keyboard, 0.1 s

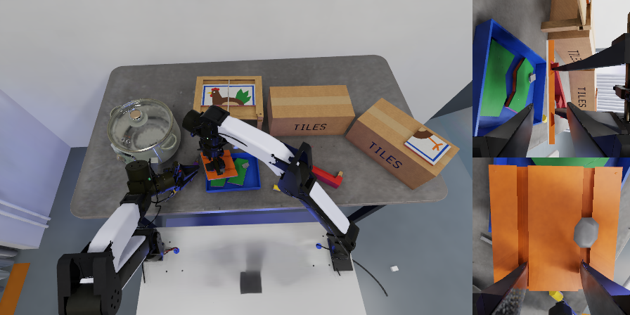R -103 744 376, -14 99 -4, 30 0 -95, 45. L -152 738 348, 78 33 52, 32 -94 12, 29. Camera 862, -2 88 47, 100 2 0

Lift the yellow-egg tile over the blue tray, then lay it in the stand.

R> x45 L> d6 f3 w4
